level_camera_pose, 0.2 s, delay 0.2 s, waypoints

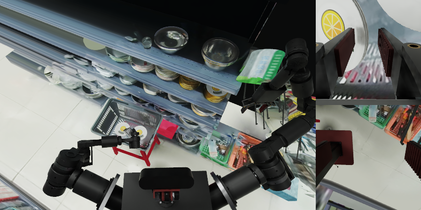R 468 814 426, -1 100 -2, 100 1 3, 86. L -296 1401 529, -33 89 33, 63 47 -62, 30. Camera 962, -2 86 50, 100 3 0
R617704356499600498600501503086 L426850382467589533563547438030

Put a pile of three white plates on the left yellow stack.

L425852383467588533563547438000
